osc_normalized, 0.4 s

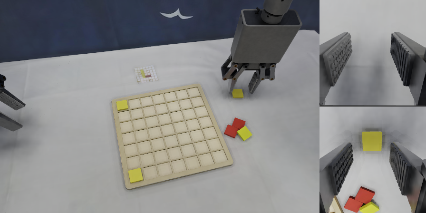R 554 -182 40, 6 -1 -100, -15 -99 0, 41. L 516 304 88, 0 -37 -93, -100 -5 2, 41. Camera 186 62 519, 58 -8 -81, -15 -99 -1

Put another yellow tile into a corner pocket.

[-0.014, -0.022, -0.086, -0.009, -0.006, 0.013, -0.06, 0.000, 0.000, 0.000, 0.000, 0.000, 0.000, -0.08]
